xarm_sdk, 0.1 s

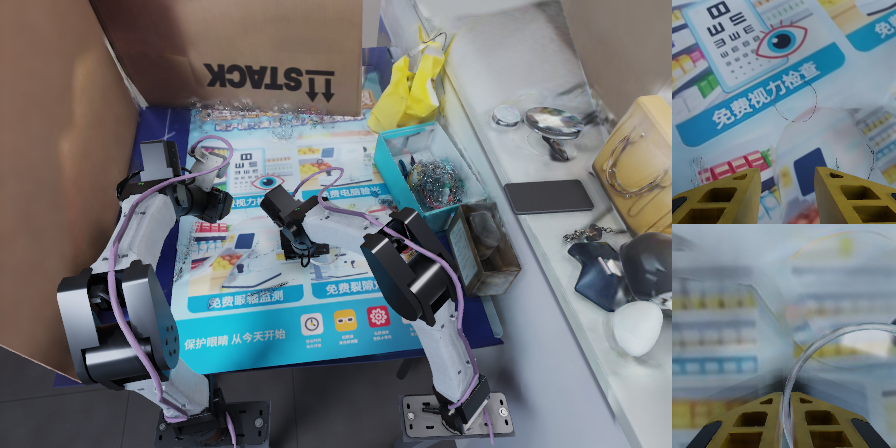R 367 55 16, 34 2 -94, 9 -100 1, 4. L 416 235 151, 59 -28 -76, -41 -91 1, 27. Camera -114 12 837, 56 -3 -83, -4 -100 1
right.set_servo_cartesian([367.3, 55.3, 15.6, 179.2, -19.6, 5.5])
right.set_gripper_position(32)
left.set_servo_cartesian([416.4, 234.5, 150.8, 179.0, -40.4, -23.8])
left.set_gripper_position(247)

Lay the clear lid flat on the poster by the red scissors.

right.set_servo_cartesian([366.1, 56.9, 15.7, 179.6, -19.1, 5.1])
right.set_gripper_position(218)
left.set_servo_cartesian([416.5, 234.5, 150.8, 179.1, -40.5, -23.8])
left.set_gripper_position(255)
